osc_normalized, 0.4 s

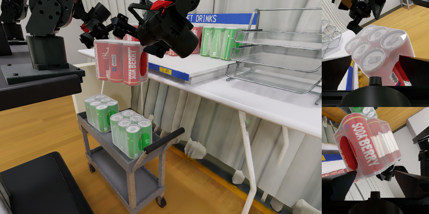R 245 -184 135, 13 93 -34, -85 28 45, 86. L 248 -24 139, -7 -96 -27, -89 18 -42, 86. Camera -86 -667 205, 61 65 -45, 73 -68 2

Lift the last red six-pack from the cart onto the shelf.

[0.052, 0.013, 0.201, -0.011, -0.016, 0.048, -1.00, 0.022, 0.029, 0.213, 0.010, 0.004, 0.084, -1.00]
